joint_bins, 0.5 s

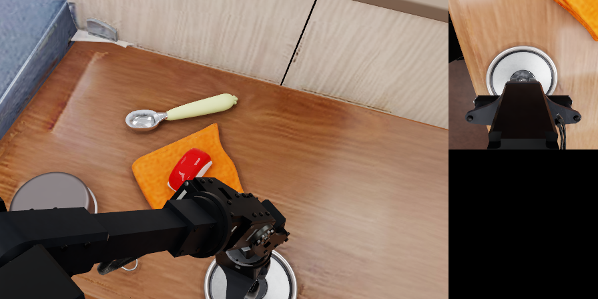R joints -24 9 39 8 39 -116, 247 -107 20, 9 -1 -100, 99 -10 9, 17. Camera 10 -167 614, 54 21 -81, 36 -93 0

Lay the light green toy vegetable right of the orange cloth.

130 112 119 126 152 132 209
